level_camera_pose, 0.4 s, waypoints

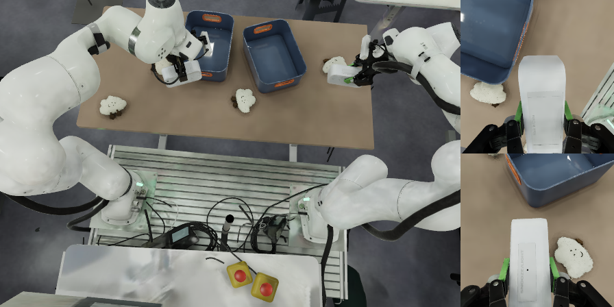R 457 981 594, -58 81 10, 17 0 99, 47. L -165 941 572, 1 100 1, 31 1 -95, 47. Camera 1115, 1 96 28, 100 -1 0
R614745399442581510517500599047 L459735393501600501531501405047

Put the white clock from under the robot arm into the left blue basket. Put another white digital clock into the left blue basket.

R599733405442581510517500599008 L474735423499600500493500400007
